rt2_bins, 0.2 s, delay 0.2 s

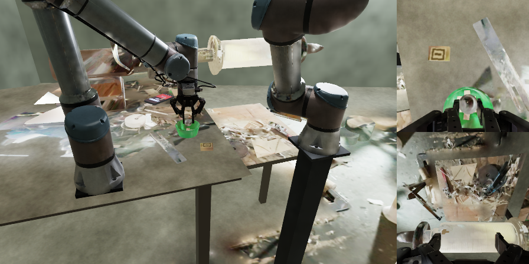R 372 -459 740, 50 -2 -86, 2 100 -1, 88. L 200 65 380, 0 0 -100, 18 98 0, 31. Camera -734 266 876, 84 -22 -50, -25 -97 0

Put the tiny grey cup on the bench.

0 128 128 128 128 128 128 0 115 132 115 128 128 128 185
